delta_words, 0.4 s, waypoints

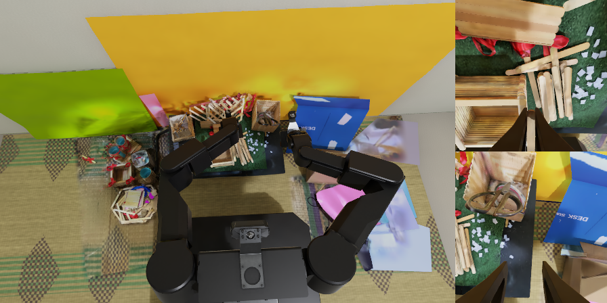R 255 1013 456, -4 82 58, 99 -4 13, 34. L 20 1131 481, 6 100 5, 99 -7 13, 8. Camera 1240, 0 94 35, 100 0 0

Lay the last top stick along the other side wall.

R right 0 close 1 L left 6 down 9 tipleft 1 close 3
